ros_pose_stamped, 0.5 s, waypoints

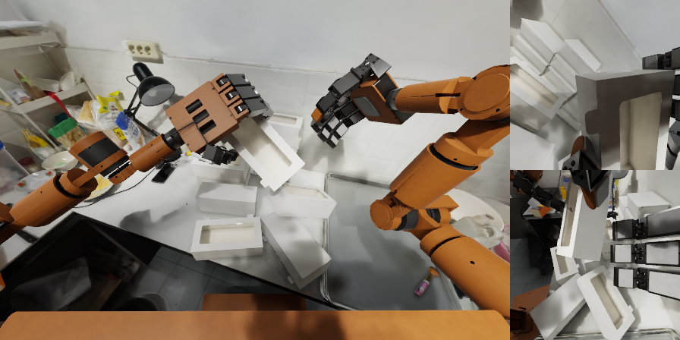R 531 -176 466, -30 81 -51, -29 43 86, 40, tips -133 -53 131, -138 -99 130, -115 -126 127, -94 -153 115. L 531 50 412, 56 -5 -83, 81 -18 56, 96, tips -129 43 141, -196 162 117, -166 186 119, -135 208 108. Base. Head 0 45. Camera 89 2 708, 72 -1 -70, 0 -100 0
right_pose: {position: {x: 0.5311, y: -0.1762, z: 0.4656}, orientation: {x: 0.207, y: -0.843, z: -0.493, w: 0.060}}
right_gripper: {position: 0.0396}
right_thumb: {thumb_x: -0.1329, thumb_y: -0.0535, thumb_z: 0.1309}
right_index: {index_x: -0.1384, index_y: -0.0989, index_z: 0.1301}
right_middle: {middle_x: -0.1148, middle_y: -0.1256, middle_z: 0.1273}
right_ring: {ring_x: -0.0943, ring_y: -0.1528, ring_z: 0.1152}
left_pose: {position: {x: 0.5308, y: 0.0496, z: 0.4123}, orientation: {x: 0.740, y: 0.605, z: 0.210, w: 0.204}}
left_gripper: {position: 0.0964}
left_thumb: {thumb_x: -0.1291, thumb_y: 0.0432, thumb_z: 0.1409}
left_index: {index_x: -0.1965, index_y: 0.1617, index_z: 0.1166}
left_middle: {middle_x: -0.1657, middle_y: 0.1864, middle_z: 0.1188}
left_ring: {ring_x: -0.1347, ring_y: 0.2078, ring_z: 0.1085}
base: {forward: 0.0000, left: 0.0000, turn_left: 0.000}
head: {pan: 0.000, tilt: 0.785}

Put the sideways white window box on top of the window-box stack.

right_pose: {position: {x: 0.5311, y: -0.1763, z: 0.4659}, orientation: {x: 0.207, y: -0.843, z: -0.493, w: 0.060}}
right_gripper: {position: 0.0399}
right_thumb: {thumb_x: -0.1329, thumb_y: -0.0533, thumb_z: 0.1311}
right_index: {index_x: -0.1400, index_y: -0.1002, index_z: 0.1302}
right_middle: {middle_x: -0.1159, middle_y: -0.1265, middle_z: 0.1274}
right_ring: {ring_x: -0.0954, ring_y: -0.1539, ring_z: 0.1153}
left_pose: {position: {x: 0.5487, y: 0.0609, z: 0.4013}, orientation: {x: 0.733, y: 0.633, z: 0.178, w: 0.174}}
left_gripper: {position: 0.0957}
left_thumb: {thumb_x: -0.1288, thumb_y: 0.0425, thumb_z: 0.1414}
left_index: {index_x: -0.1963, index_y: 0.1615, index_z: 0.1164}
left_middle: {middle_x: -0.1665, middle_y: 0.1870, middle_z: 0.1181}
head: {pan: 0.000, tilt: 0.784}
